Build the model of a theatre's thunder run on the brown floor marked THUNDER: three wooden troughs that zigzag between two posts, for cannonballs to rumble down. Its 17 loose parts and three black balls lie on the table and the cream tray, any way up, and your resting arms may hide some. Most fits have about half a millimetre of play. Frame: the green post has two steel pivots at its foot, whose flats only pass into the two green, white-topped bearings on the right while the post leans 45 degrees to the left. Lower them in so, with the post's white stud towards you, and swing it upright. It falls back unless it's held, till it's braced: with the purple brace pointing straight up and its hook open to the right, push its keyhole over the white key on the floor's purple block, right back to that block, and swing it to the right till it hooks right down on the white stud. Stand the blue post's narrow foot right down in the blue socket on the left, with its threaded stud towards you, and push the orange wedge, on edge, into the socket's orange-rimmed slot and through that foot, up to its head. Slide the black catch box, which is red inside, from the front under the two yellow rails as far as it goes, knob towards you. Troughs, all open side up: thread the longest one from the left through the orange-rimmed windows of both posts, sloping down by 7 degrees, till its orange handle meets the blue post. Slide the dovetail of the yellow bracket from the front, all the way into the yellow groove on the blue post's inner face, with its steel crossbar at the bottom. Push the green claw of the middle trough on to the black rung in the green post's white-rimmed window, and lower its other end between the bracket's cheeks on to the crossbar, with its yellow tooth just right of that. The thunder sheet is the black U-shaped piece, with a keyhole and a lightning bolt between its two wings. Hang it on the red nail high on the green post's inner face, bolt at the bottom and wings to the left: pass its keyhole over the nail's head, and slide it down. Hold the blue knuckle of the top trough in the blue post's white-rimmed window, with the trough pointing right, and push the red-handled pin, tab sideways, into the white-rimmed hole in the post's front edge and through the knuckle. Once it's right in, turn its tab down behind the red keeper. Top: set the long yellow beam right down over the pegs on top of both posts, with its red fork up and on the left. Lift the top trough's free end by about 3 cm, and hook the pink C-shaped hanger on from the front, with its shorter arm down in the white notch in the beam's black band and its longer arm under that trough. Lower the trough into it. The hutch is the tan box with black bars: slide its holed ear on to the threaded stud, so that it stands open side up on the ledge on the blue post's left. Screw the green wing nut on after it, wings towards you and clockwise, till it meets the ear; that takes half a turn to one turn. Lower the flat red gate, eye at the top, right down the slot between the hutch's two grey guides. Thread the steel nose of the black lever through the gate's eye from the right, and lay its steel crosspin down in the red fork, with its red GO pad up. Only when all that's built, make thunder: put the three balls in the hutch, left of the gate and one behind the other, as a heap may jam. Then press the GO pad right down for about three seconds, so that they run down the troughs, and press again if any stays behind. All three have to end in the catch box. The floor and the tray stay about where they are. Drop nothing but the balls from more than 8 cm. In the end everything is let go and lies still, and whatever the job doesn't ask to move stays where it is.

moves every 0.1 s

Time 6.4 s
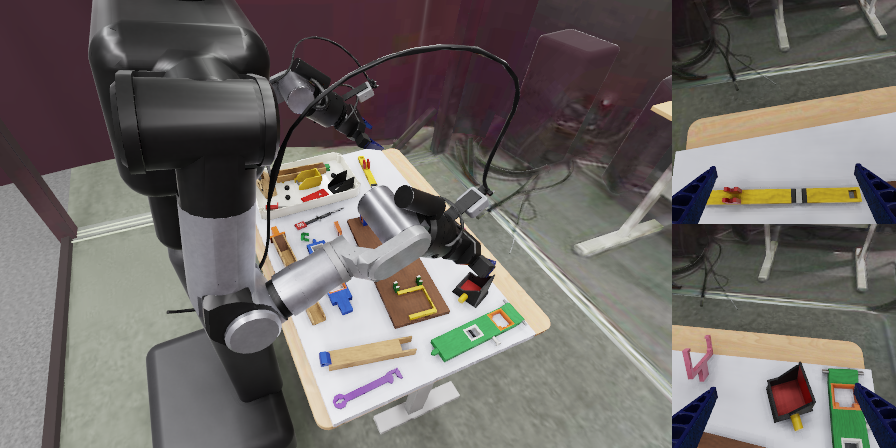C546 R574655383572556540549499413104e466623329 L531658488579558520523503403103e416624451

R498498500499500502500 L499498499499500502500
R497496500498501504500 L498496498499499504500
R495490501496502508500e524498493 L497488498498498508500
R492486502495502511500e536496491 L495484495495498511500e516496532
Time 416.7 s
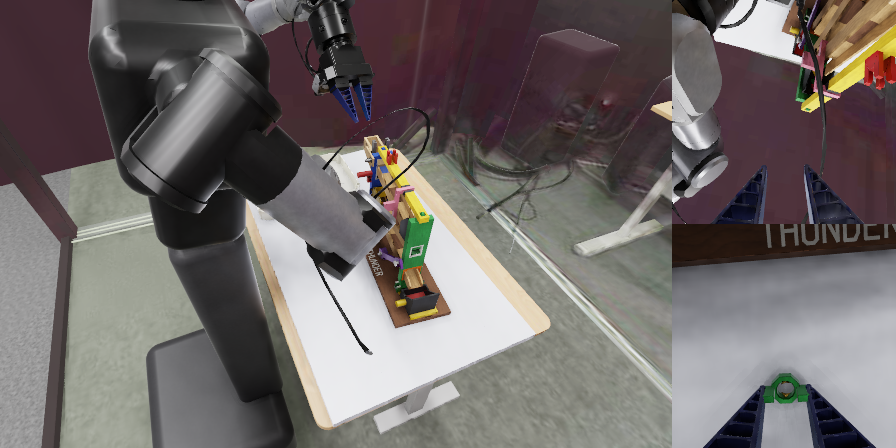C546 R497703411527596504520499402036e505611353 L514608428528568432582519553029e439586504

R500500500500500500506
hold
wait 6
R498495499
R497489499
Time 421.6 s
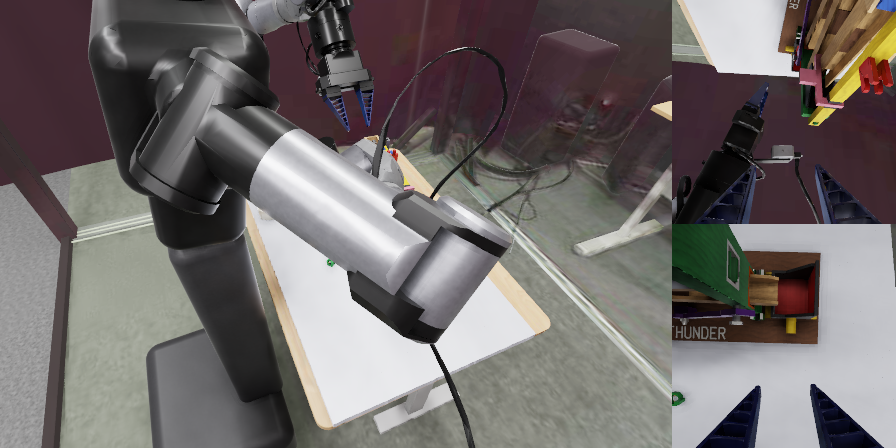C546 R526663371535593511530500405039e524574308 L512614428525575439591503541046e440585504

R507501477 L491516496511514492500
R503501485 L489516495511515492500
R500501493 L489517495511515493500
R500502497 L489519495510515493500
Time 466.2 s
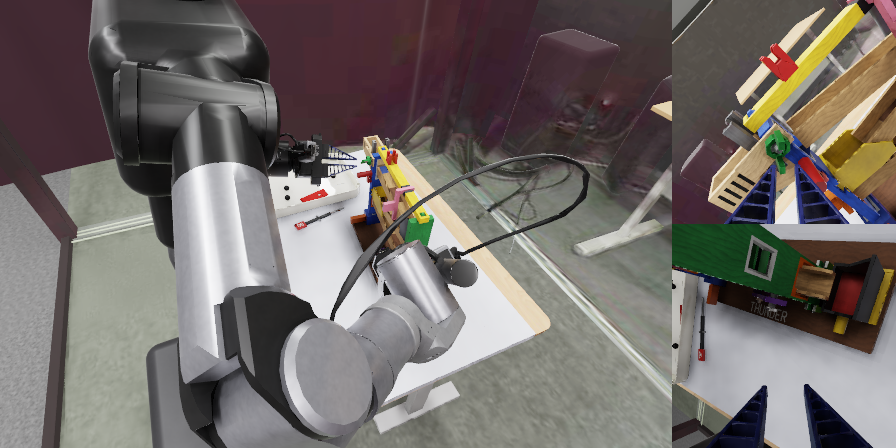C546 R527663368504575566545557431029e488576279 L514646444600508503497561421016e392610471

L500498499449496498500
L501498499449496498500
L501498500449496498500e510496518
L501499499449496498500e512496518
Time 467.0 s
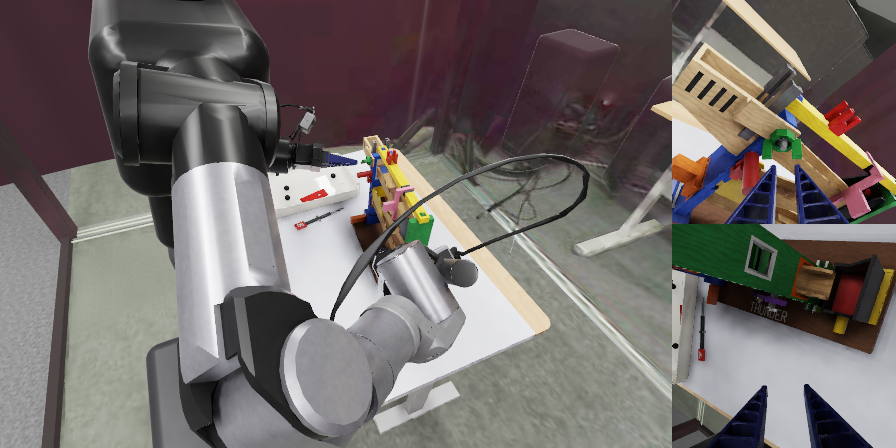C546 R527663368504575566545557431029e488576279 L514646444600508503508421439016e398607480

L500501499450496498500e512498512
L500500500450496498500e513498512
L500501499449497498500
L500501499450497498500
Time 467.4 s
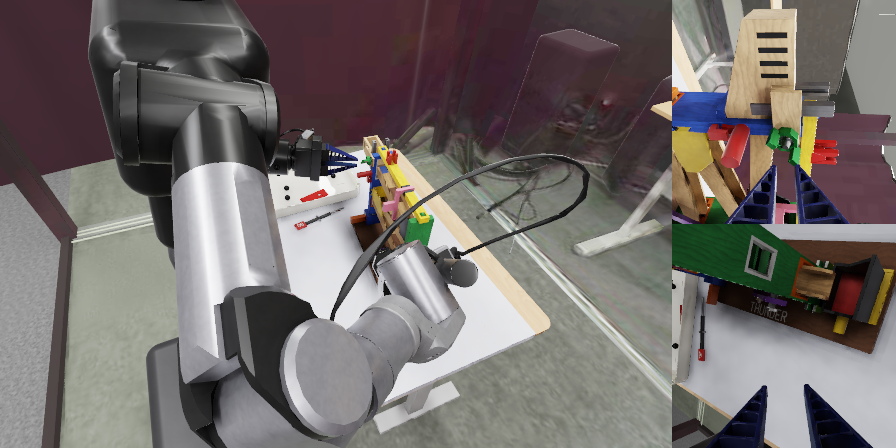C546 R527663368504575566545557431029e488576279 L514646444600508503508401512016e402607484

L503501501472498499500
L506501502494499500500
L508500502
L508499501
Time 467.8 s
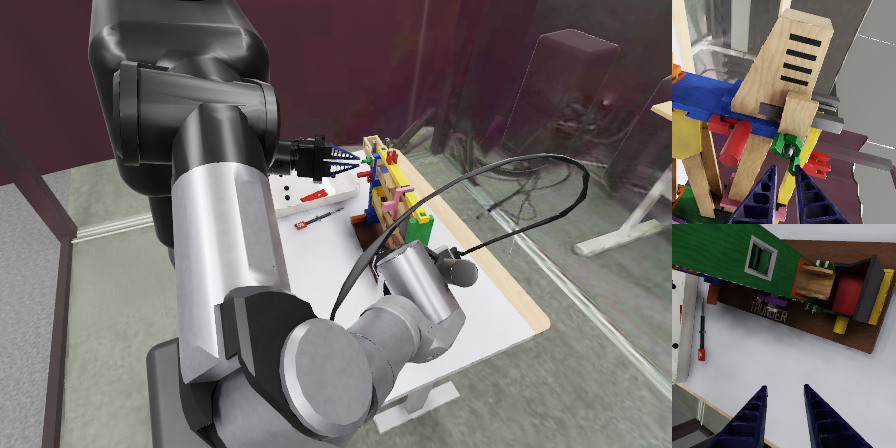C546 R527663368504575566545557431029e488576279 L516646444600508503507404526016e404607484

L508499501
L508500502e508501503
L505500501e507500503
hold
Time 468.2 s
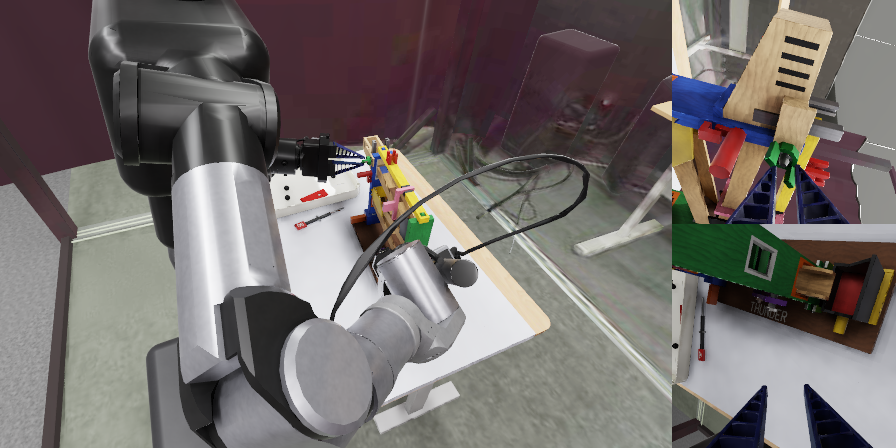C546 R527663368504575566545557431029e488576279 L518645445600508503507404527016e406608485

hold
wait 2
L500501500506501500500
L501501500512501501500
L501500500522502501500
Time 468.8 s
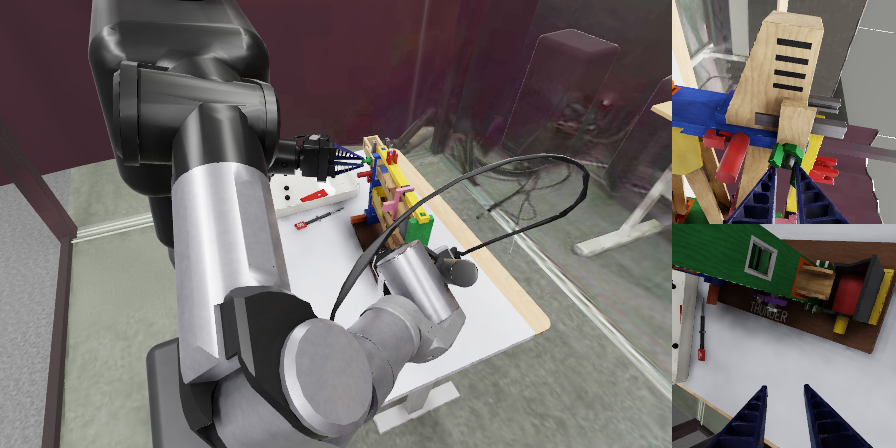C546 R527663368504575566545557431029e488576279 L518646445600508503508401512016e406607485

L500498500529503501500
L499499500532503501500
L499499500532503501500
L500500500532502501500
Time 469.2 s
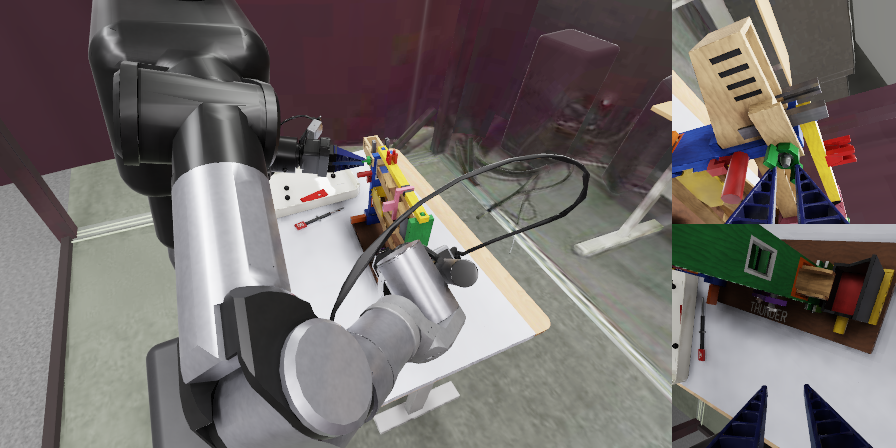C546 R527663368504575566545557431029e488576279 L518646445600508502508407464016e405607485

L500500500532502501500
L500500500532502502500e504499503
L500500500500500500500
L500500500500500500500
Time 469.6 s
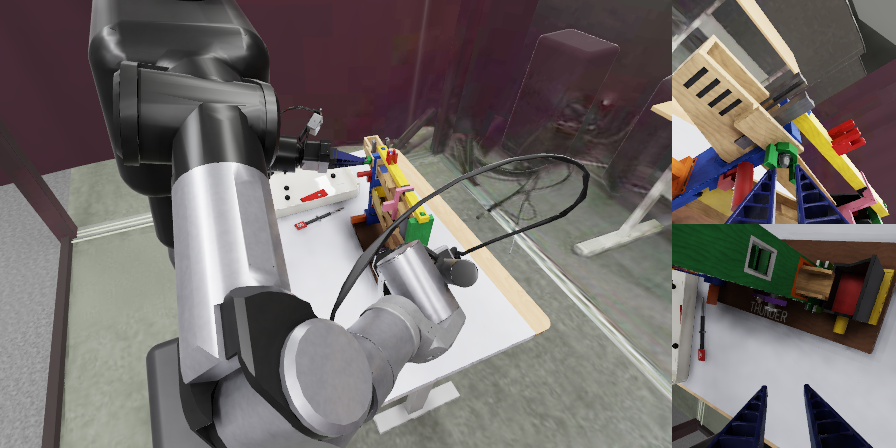C546 R527663368504575566545557431029e488576279 L518646445600508503508419442016e406607486

L500501500510501501500
L500499499503500500500
hold
hold
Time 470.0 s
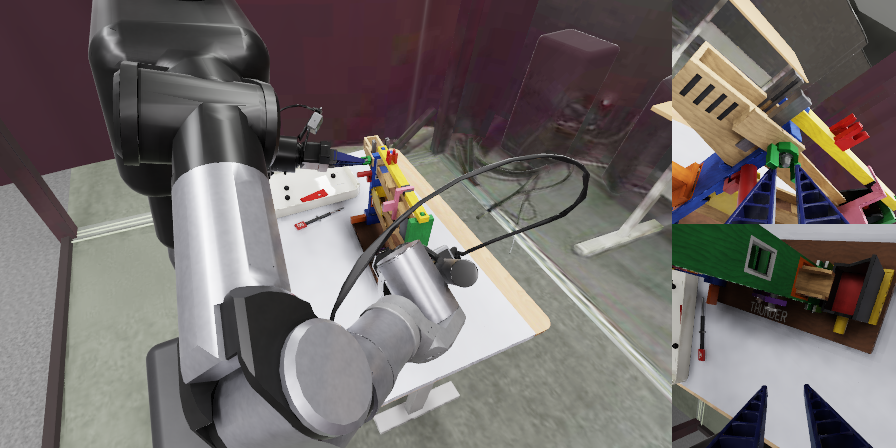C546 R527663368504575566545557431029e488576279 L518646445600508503508422437016e406607486

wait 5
L500500501507500500500
L500500501513501501500
L500500500515501501500
L500499499515502501500
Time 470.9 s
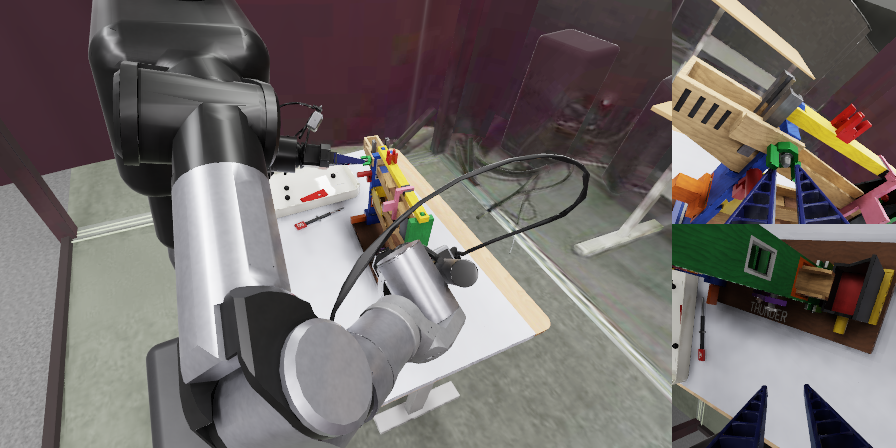C546 R527663368504575566545557431029e488576279 L518646445600508503508435424016e406607485

L500500499515502501500
L500499499515501501500
L500499500515501500500
L500499499514501500500
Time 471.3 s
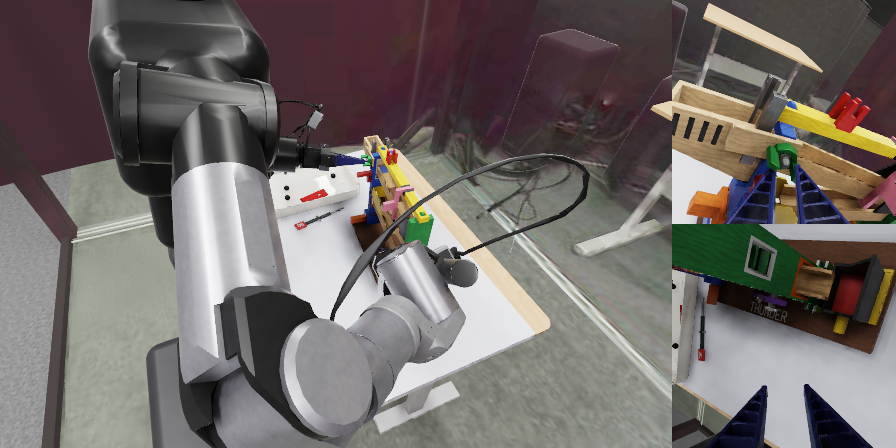C546 R527663368504575566545557431029e488576279 L518646445600508503507454411016e406607485

L500501499515502501500
L500501499515502501500
L500500499515502501500
L500499499515501501500
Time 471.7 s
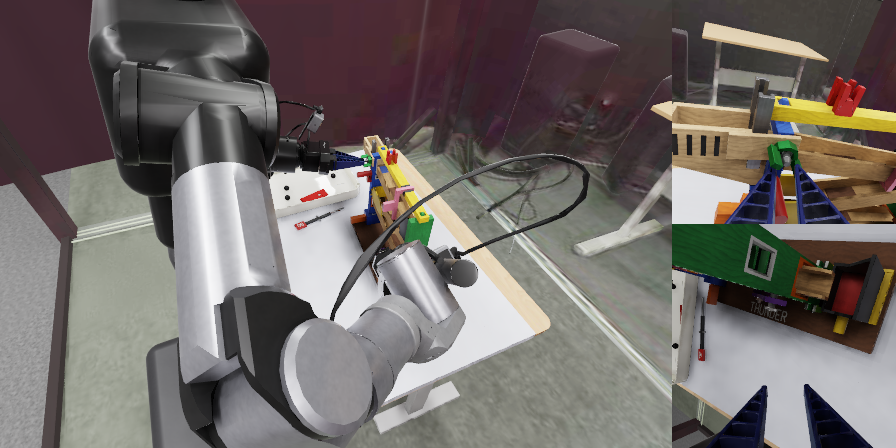C546 R527663368504575566545557431029e488576279 L518646446600508503505476403016e406608485

L500499499515501501500
L500499498514502500500e505500502
L500499498515502500500e505500503
L501500499516502501500
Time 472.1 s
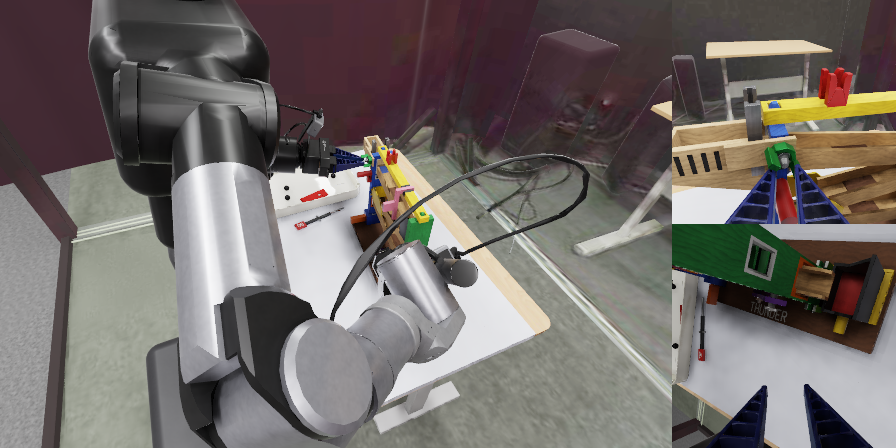C546 R527663368504575566545557431029e488576279 L518646445600508503503499400016e407608485

L500500500515501501500
L500499499515501501500
L500500498515502501500
L500500498515502501500
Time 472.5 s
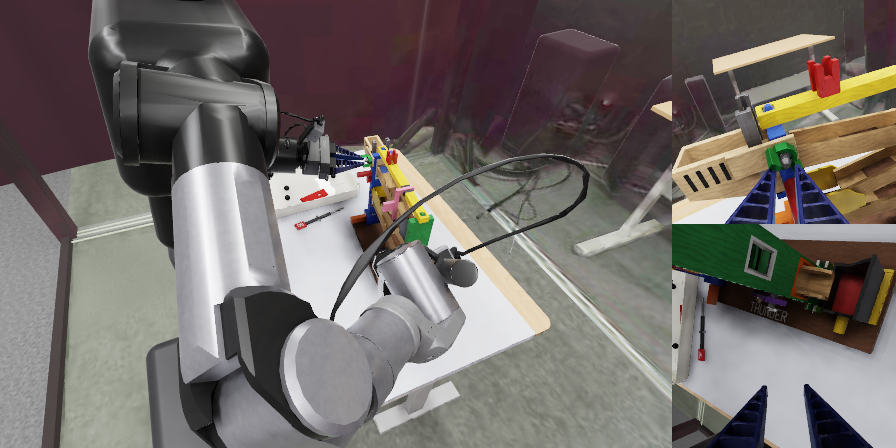C546 R527663368504575566545557431029e488576279 L518646446600508503501522402016e407608485

L500500499515502501500
L500501499515502500500
L500501499515501500500
L500501499515501501500
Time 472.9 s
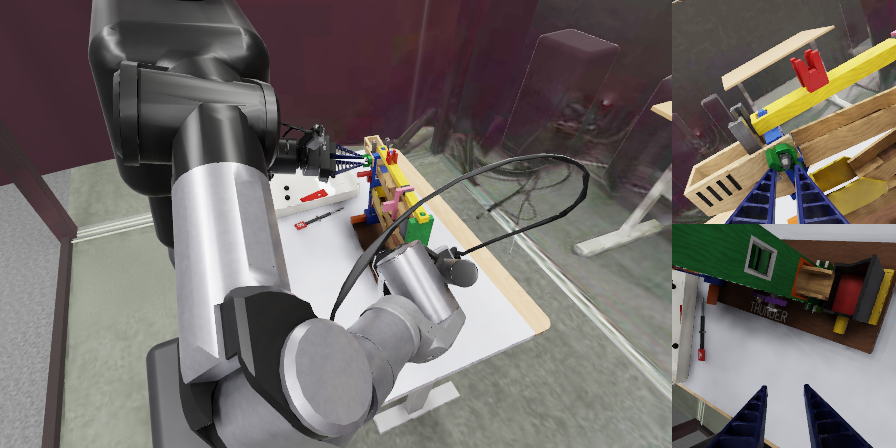C546 R527663368504575566545557431029e488576279 L518645445600508503500543410016e408608485

L500501499515502501500
L500501499515502501500
L500500500500500500500
L500500500500500500500
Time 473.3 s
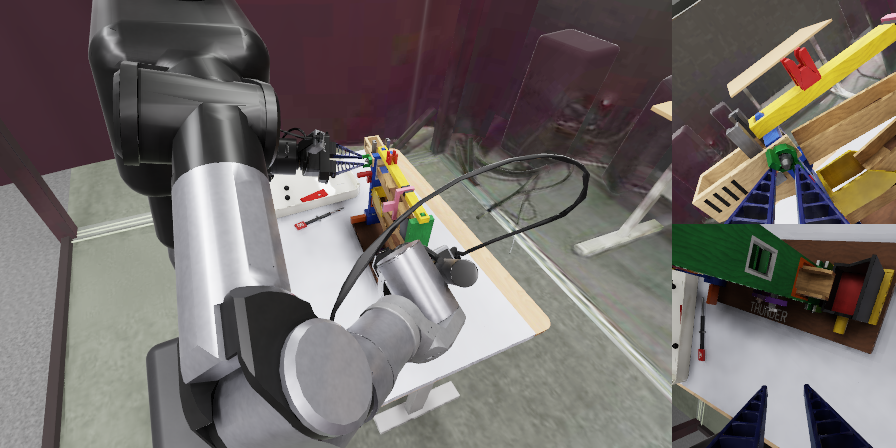C546 R527663368504575566545557431029e488576279 L518645445600508503499553415016e408609484

L500500500504501500500
hold
hold
hold
L500500500481499499500
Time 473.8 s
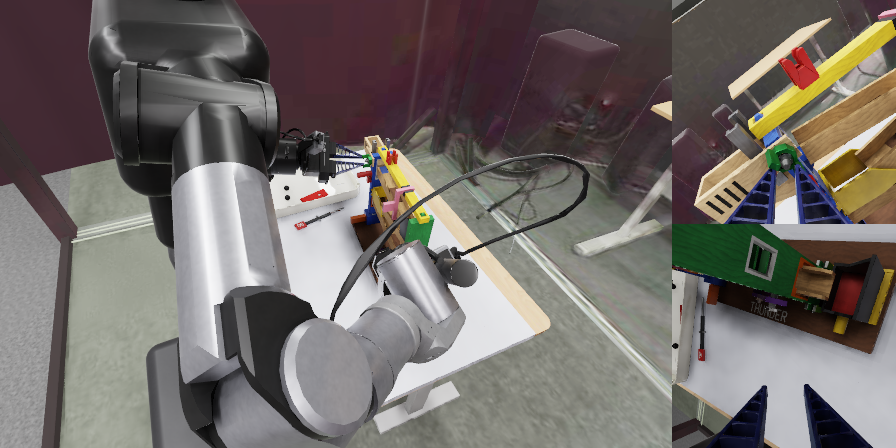C546 R527663368504575566545557431029e488576279 L518645445600507503499550413016e408609484

L500500500461497499500
L500500500474498499500
L500499500494499500500
hold
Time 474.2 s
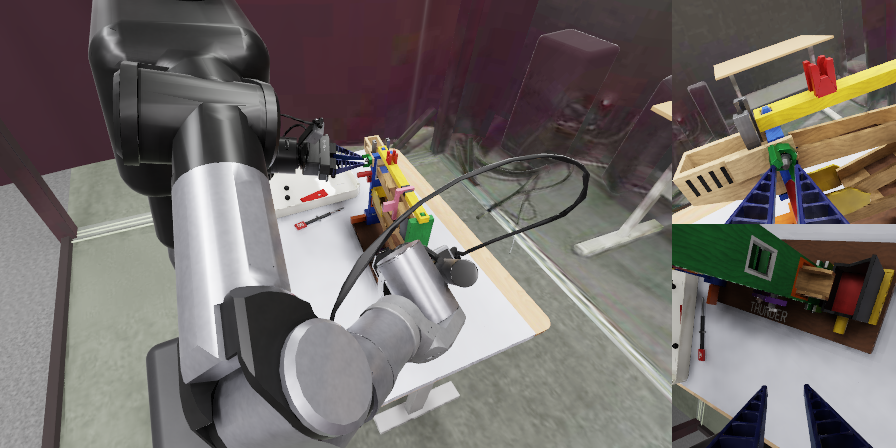C546 R527663368504575566545557431029e488576279 L518646445600508503501524403016e408608485

hold
hold
hold
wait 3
L498500499499500500531
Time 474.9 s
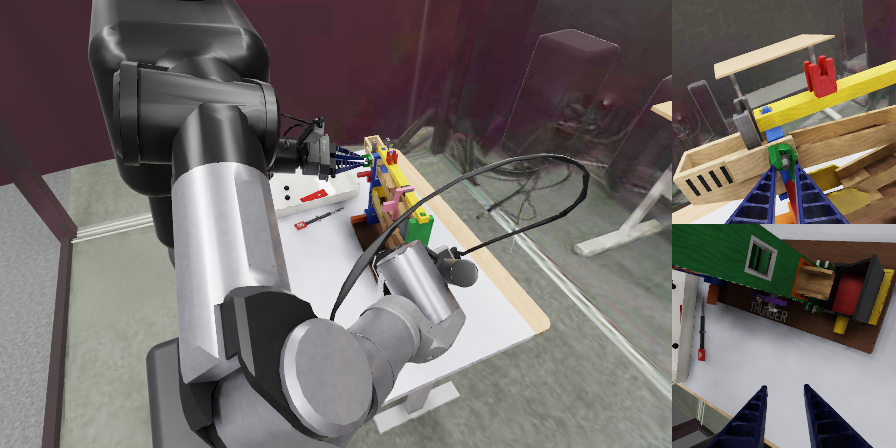C546 R527663368504575566545557431029e488576279 L518645445600508503501523403021e407608485

L496500499499500500531
L490500497500500500520
L484501496
L481502496498501501500
